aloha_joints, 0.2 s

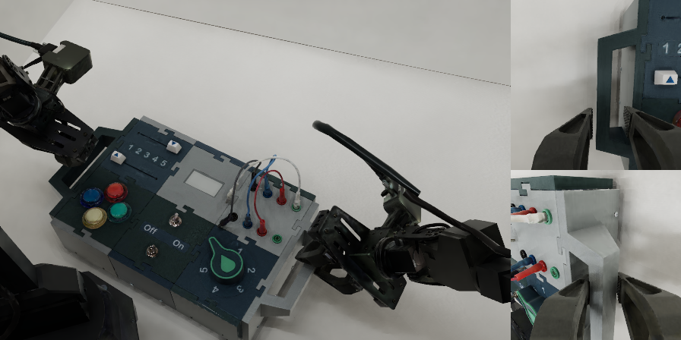R joints 44 26 29 80 28 -28, 253 93 71, -1 66 -75, 2 -75 -66, 21. L joints 47 -7 52 -20 36 60, 212 469 109, 25 1 -97, 2 -100 0, 28. Camera -84 -16 795, 49 28 -83, 50 -86 0
[0.828, -0.126, 0.907, -0.341, 0.633, 1.047, 0.41, 0.764, 0.445, 0.503, 1.392, 0.484, -0.488, 0.32]

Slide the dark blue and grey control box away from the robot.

[0.838, -0.108, 0.892, -0.360, 0.608, 1.069, 0.41, 0.769, 0.458, 0.499, 1.381, 0.480, -0.496, 0.00]
